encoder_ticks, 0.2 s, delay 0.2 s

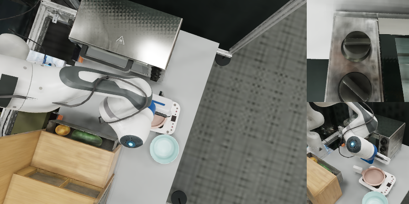R joints -16 9 16 -127 47 124 105, 528 97 126, -2 65 -76, -100 1 3, 79. Camera 565 26 941, -1 4 -100, 95 31 0
1865,2153,2235,603,2586,3458,3243,79

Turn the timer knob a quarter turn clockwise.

1860,2149,2242,602,2583,3458,3250,80
